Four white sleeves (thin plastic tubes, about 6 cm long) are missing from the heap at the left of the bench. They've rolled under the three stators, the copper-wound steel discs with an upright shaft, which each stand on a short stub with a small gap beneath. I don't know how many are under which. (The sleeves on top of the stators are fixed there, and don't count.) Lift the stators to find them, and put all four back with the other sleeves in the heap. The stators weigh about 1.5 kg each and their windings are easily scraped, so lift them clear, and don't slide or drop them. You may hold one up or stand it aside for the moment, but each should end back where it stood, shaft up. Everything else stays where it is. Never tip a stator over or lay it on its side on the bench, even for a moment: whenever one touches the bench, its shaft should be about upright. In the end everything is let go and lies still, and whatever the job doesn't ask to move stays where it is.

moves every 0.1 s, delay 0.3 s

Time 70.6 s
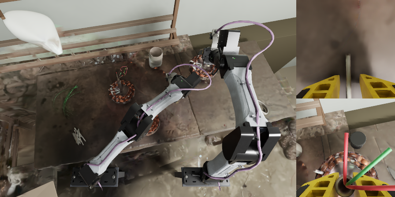C566 R568660375501570572600499500016 L533720356486590542595500530022

R500493506504500500490 L499504497498502501500
R500493506504500500490 L499504497498501501493
R500493506504500500490 L499505497498501501493
R500493506504500500490 L498505496
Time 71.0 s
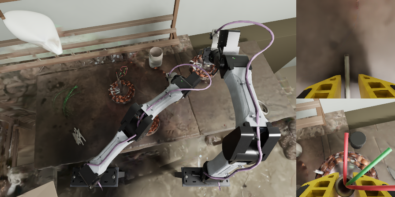C566 R568660375501570572600499500016 L533720356487590542595500530020

R500493506504500500490 L498505496497501501500
R500493506504500500490 L498504496497501501500
R500493506504500500490 L498504496
R499493506504500500490 L498504496497500501487
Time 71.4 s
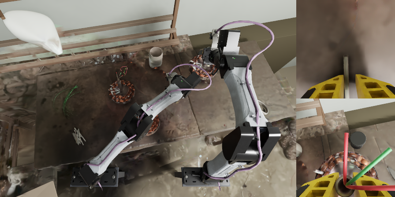C566 R568660375501570572600499500016 L533720356487589543596500529014

R499493506504500500490 L498504496498500501487
R500493506504500500490 L498504497
R500493506504500501490 L499504497
R500493506504500501490 L499504497
R499493506504500500490 L499504497
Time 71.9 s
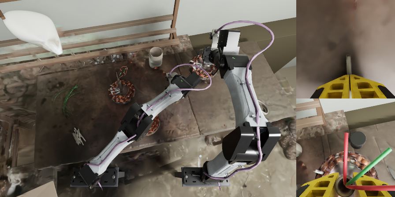C566 R568660375501570572600499500016 L533720356487589543596500529001

R499493506504500500490 L500494494
R500493506504500500490 L502483490
R500493506504500500490 L503473487
R500493506504500500490 L507463487
R500493506504500500490 L509467493503500497500
R500493506504500500490 L509477494503500497500
R500493506504500500490 L507485496503499497500
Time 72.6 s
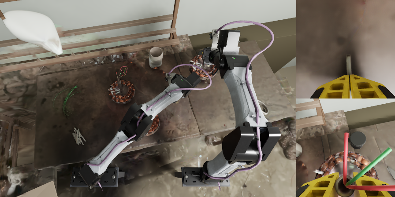C566 R568660375501570572600499500016 L531718354484591539596504529001

R500493506504500500490 L507480500504499496500
R500493506504500500490 L509478502505499495500
R500493506504500500490 L509478502505499495500
R500493506504500500490 L509478502505499495500
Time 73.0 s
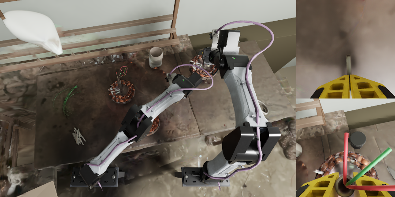C566 R568660375501570572600499500016 L531717352483591538596507528001

R500493506504500500490 L508479503505499495500
R500493506504500501490 L506481504504499496500
R499493506504500501490 L503488504503500498500
R499493506504500500490 L501496503
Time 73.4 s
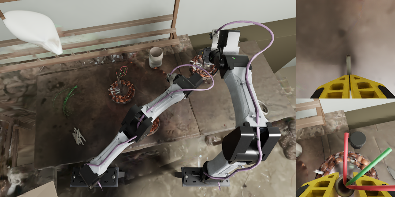C566 R568660375501570572600499500016 L532715351484591539596505529001

R499493506504500500490 L498502501
R500493506504500500490 L498502501
R500493506504500500490 L498502500
R500493506504500500490 L498502501
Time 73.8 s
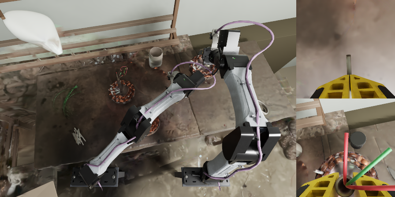C566 R568660375501570572600499500016 L534711352487590542596500529001

R500493506504500500490 L498502501
R500493506504500500490 L498502501
R500493506504500500490 L499502500
R500493506504500500490 L499503500
R500493506504500500490 L499503500
R500493506504500500490 L499504500
R500493506504500500490 L499504500
R500493506504500501490 L500504499
R500494506504500501490 L500504500
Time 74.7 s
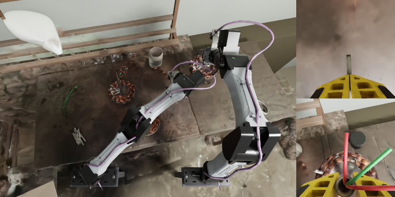C566 R568660375501570572600499500016 L534710352487590542596501529001

R499494506504500500490 L500504499
R499495506504500500490 L499504500
R500494506504500500490 L499505499
R500495506504500500490 L499505499
R500494506504500500490 L494502497
R500494506504500500490 L487499495
R500494506504500500490 L476488492
R500495506504500500490 L471466494504499495500
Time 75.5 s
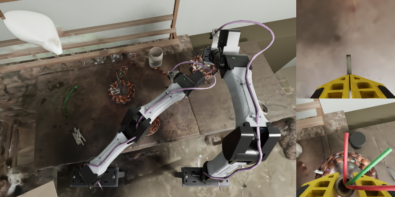C566 R568660375501570572600499500016 L534710352486590542596501529001

R500494506504500500490 L472452501507498492500
R497495504504499500490 L472449504508498490500
R494496503504499500490 L472458501507499492500
R492497502504498500490 L467469494504499495500
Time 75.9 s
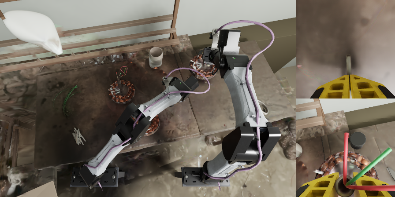C566 R568660375501570572600499500016 L524715346479591536595510528001

R493497502504498500490 L477476496503500495500
R485499498504496500490 L477475496503500495500
R479502495504495500490 L474473495503500495500
R474504491503493500490 L467470491502500495500
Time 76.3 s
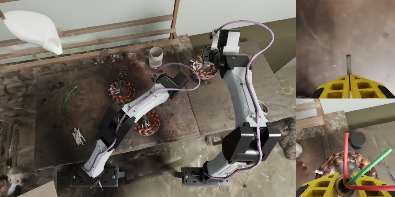C566 R568660375501570572600499500016 L513705345482590539595506531001

R478502492504494501490 L475472494502500495500
R474501490504493501490 L476472494503500494500
R470500488505492501490 L474475491502500495500
R465500486506491501490 L466476486501500496500
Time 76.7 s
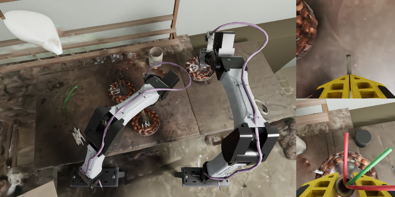C566 R563662373498571571600499504016 L502700343481590540595506532001

R472499490506493501490 L475477492501500495500
R470501490506493501490 L474478491502500495500
R469503490506492501490 L473481487501501495500
R466505488506492501490 L465484482500501496500
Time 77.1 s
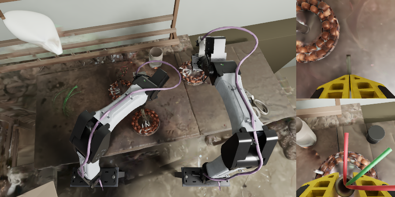C566 R554664369492572569599500512016 L492695341481590540594505533001

R473503491505493501490 L474483488501501495500
R472504490505493501490 L475485487502501495500
R470505489505493501490 L474489484502501495500
R467506487505492501490 L466492479501501496500
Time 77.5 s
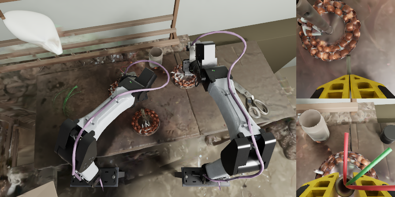C566 R545667365486571569598500520016 L482691338481590540594505534001

R473504490505494501490 L476490486502501496500
R476506492504494502490 L478491487503501495500
R479508493505494502490 L477496484502502495500
R480511493505494502490 L468501478501501496500
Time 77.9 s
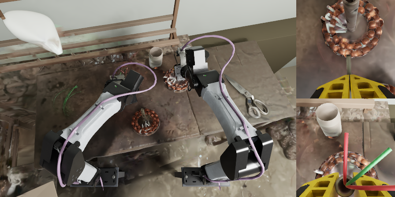C566 R535669361481571567596499528016 L470689333480590539593505535001

R484508495505495502490 L477497484502501496500
R487510496504496502490 L481499485503502495500
R490512498505498502490 L480504484503502495500
R491515500505499502490 L473508477503501495500
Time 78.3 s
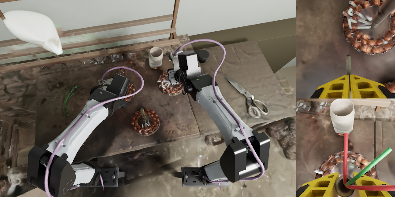C566 R529672358476571566594500534016 L460689327480590538593505536001

R493512500505499501490 L481504484503502496500
R494509500505500501490 L484504486504503496500
R495508502505500502490 L483507486504503496500
R497509503505501502490 L476512479504502496500
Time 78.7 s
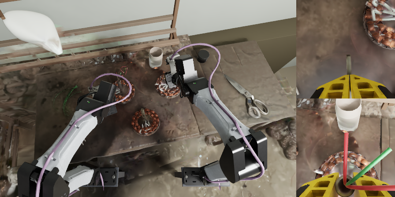C566 R526677357474571565593500537016 L450692320480591537593505538001

R497507503504501502490 L484507486504502496500
R498505502504501502490 L485506488505503496500
R498504502504500501490 L483508488505503496500
R498505502503500501490 L476512481504502496500
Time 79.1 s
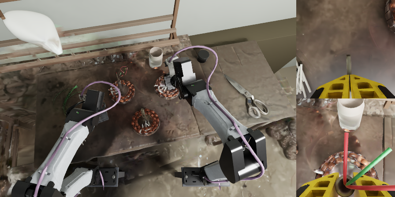C566 R526679356474571565593500537016 L441695313480591536592505539001

R498505501503500501490 L484507487505503496500
R498505501503501501490 L486507489505505496500
R498503502503501501490 L483509488505505497500
R497499503504500502490 L477513483505504497500
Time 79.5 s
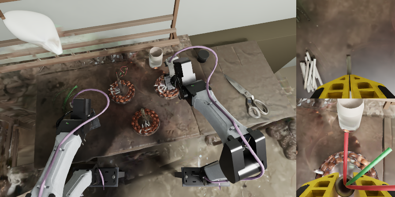C566 R526679357474570566593500537016 L432699307480591535591504541001

R496492506505500503490 L486508490505505497500
R496489508506500503490 L488509493506507498500
R495487509506500503490 L488510496507507498500
R495487509506500503490 L485513493507505498500
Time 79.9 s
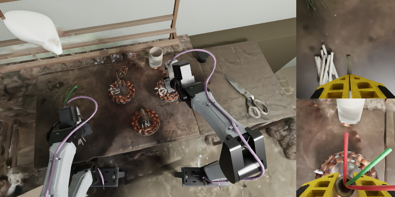C566 R526683355475573564593499537016 L423704299480592534590504543001

R496487509506500503490 L491507499507506499500
R496487509506500503490 L496506505508507499500
R496487509506500503490 L497506508508507500500
R496487509506500503490 L497508506507505499500
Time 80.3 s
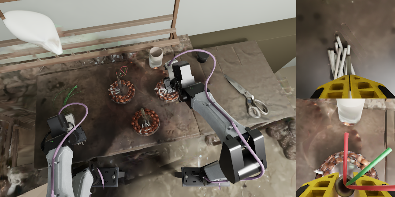C566 R526683354475573564593499537016 L418709294481593533590503543001

R496487509506500503490 L497508506507504499500
R496487509506500503490 L499504508507503499500
R496487509506500503490 L500503509507503499500
R496488509506500503490 L500503509507503499500
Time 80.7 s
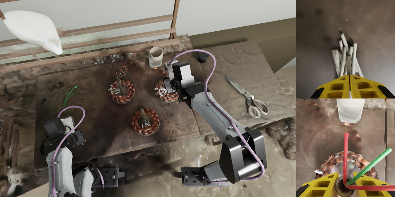C566 R526683354475573564593500537016 L416712292482592534591503540001

R496488509506500503490 L500505508507502499500
R496488509506500503490 L500506507507502499500
R496489509506500503490 L500504508507502499500
R496489509506500503490 L500501509507502499500
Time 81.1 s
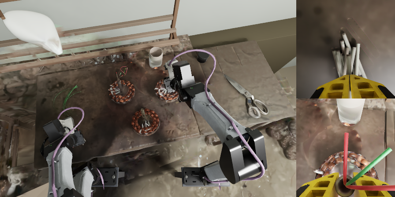C566 R526683354475573564593500537016 L415715292483592535592502539001

R496489510506500502490 L501498510507502499500
R496489510506500502490 L502497509507502499500
R496489510506500502490 L502497508506501499500
R496489509506500502490 L502497508506501499500
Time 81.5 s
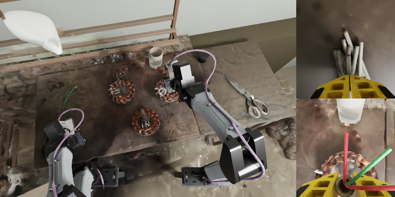C566 R526683354475572564593500537016 L414717292483592535592502539001

R496489509506500503490 L502497507505501499500
R496489509506500503490 L501497505504501499500
R496489509506500503490 L501498503
R496489509506500502490
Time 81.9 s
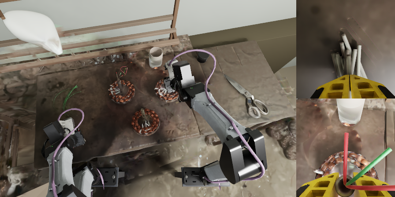C566 R526683354475572564593500537016 L415717293484591538592501538001

R496489509506500502490
R496489509506500503490
R496489509506500503490
R496493509506500503490 L500500499500500501516
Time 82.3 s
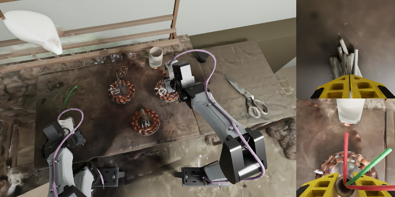C566 R526683354475572564593500537016 L415716294485590541593499538001

R496497510506500503490 L500500499500500501516
R496501510506500503490 L500500499499500500512
R496506509506500502490
R497512508505500502490 L499495500
R498519506504500501490 L499489500
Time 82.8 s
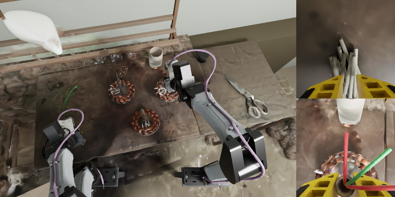C566 R526682355474572565593500537016 L415716294485590541593499538016

R499524503 L500474501
R499526502 L501460504
R499524502 L501464503
R499520504 L507466501499499500510
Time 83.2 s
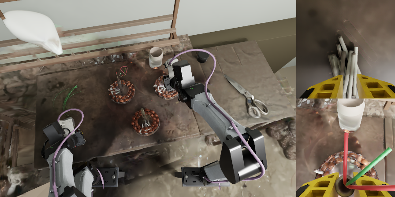C566 R525682357473568568593500537016 L415715294485591540593498538016

R498517505 L512468498496498498510
R498515506 L512465499497497498506
R498515505 L512459502498496499500
R498517504 L514460501497496499500
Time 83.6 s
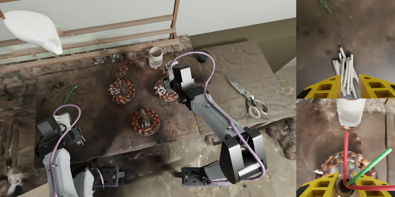C566 R526684356474569567593500537016 L416704296484589543593499536023

R498516504 L512471499496496499500
R501523498496500498490 L507480496497495499500
R503528493492500497490 L504488494496494499500
R506529487489500495490 L502492495496495499500
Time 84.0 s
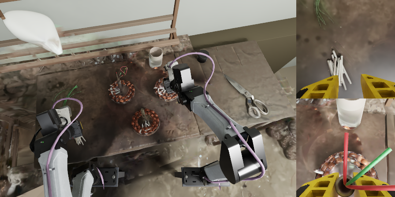C566 R526686355474569567593500537016 L421691300486589544594499533026

R509536480485500494490 L500492498498496500500
R510540477483500493490 L498494498499496501500
R510539477483500493490 L498495498499497501500
R510539477483500493490 L498495498
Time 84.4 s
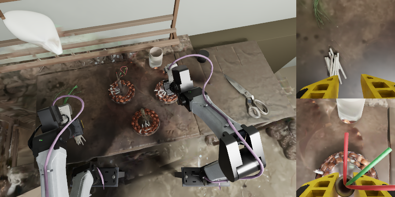C566 R526689355474571565593500537016 L423687299486590542594498535026

R510539477483500493490 L497495499
R510539477483500493490 L497495500
R510539477483500493490 L498496500
R510539478484500493490
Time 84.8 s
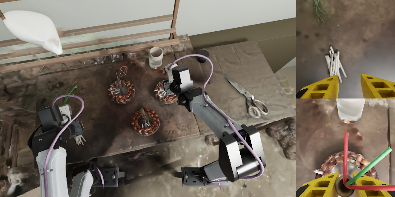C566 R526689355474571565593500537016 L423687299485590540593499537026

R508532482486500494540
R507527485488500495540
R506523487490500496530
R506523486490500496500
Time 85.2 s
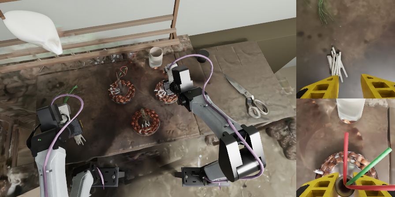C566 R526689355474571566593500537020 L422686299484590540592499538026

R507525484489500495500
R508525484489500495500
R508525484489500495500
R507524484489500495500
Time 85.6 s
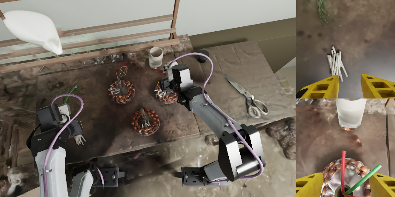C566 R525686357473567569593500537054 L422686298484590540592499538026

R507524484489500495500
R508526483488500495500
R508528481487500494500
R509530480486500494500
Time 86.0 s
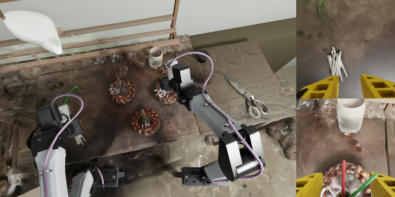C566 R524684359472565571593500537054 L422686298484590540592499538026

R509531479486500494500
R509532479486500494500
R510532479486500494500
R509532479486500494500
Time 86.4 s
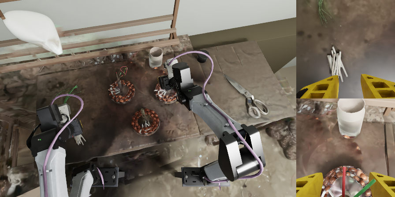C566 R524683359472563572593500537054 L422686298484590540592499538026

R509531479486500494500
R509529481487500494500
R508525484489500495500
R506519488492500496500
R504513492495500498500
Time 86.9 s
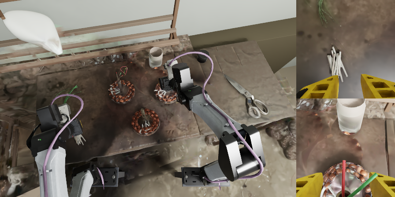C566 R525685358473567569593500537054 L422686298484590540592499538026

R502507496497500499500
R501502499
hold
R500498502
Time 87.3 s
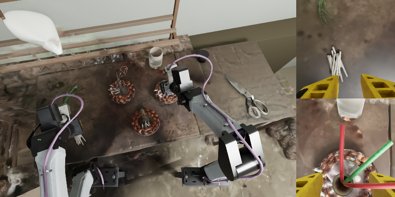C566 R526690354475573564593500537054 L422686298484590540592499538026

R499497502
R499497502
R499497502
R500497502
R499498502
R499498502
R499498502
R499498502
R499497502
R501492498501500500515
R503487494501500500515
R506473483501500500508
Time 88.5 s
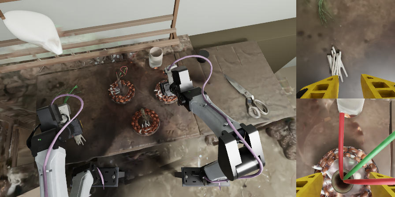C566 R526691354475574563593500537054 L422686298484590540592499538026

R509459472
R499447460502497501500
R487446452502493501500
R465459451501488501500
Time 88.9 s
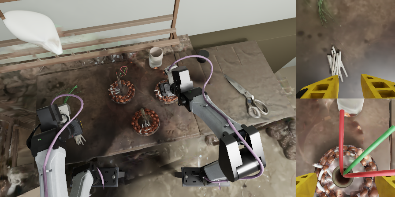C566 R527689352475574563593500537069 L422686298484590540592499538026

R451470454500486501500
R441492473500486502500
R437508490501488502500
R435521508502489502500
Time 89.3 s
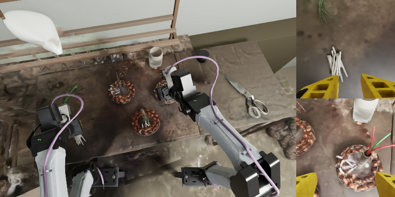C566 R519673340467570564589500546069 L422686298484590540592499538026

R431525516503489503500
R432517518505489505500
R434507518507489507500
R448497514507491507500
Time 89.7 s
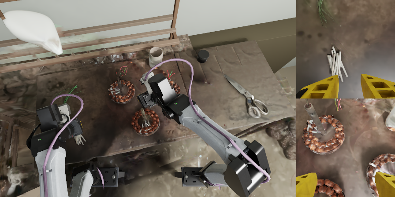C566 R499679336458572556580500560069 L422686298484590540592499538026

R461493510507492506500
R477490505505495505500
R486489502504496503500
R491491501503497502500
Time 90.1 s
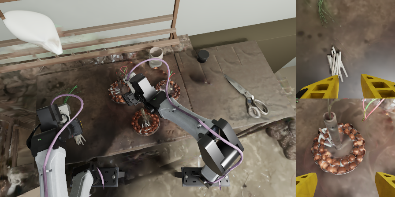C566 R481687342452569553574501567069 L422686299484590540592499538026

R492492499502498502500
R493494499502498502500
R493494498
R495495499
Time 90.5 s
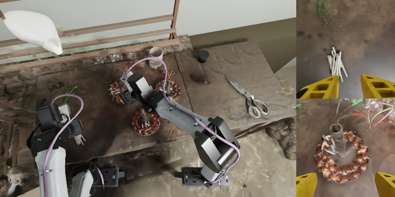C566 R478686343449567554573500568069 L422686299484590540592499538026

R497496500
R498497500
hold
hold
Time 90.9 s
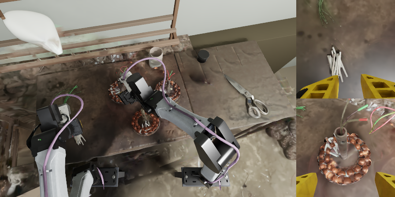C566 R477685343448566554572500569069 L422686299484590540592499538026

hold
hold
R497502503500500500487
R493503505499500500487
R484508512499500500480
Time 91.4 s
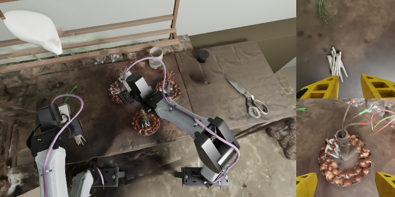C566 R477685343447565554572500570069 L422686299484590540592499538026

R478512516499500499487
R476516517499500499493
R479517517
R486514514
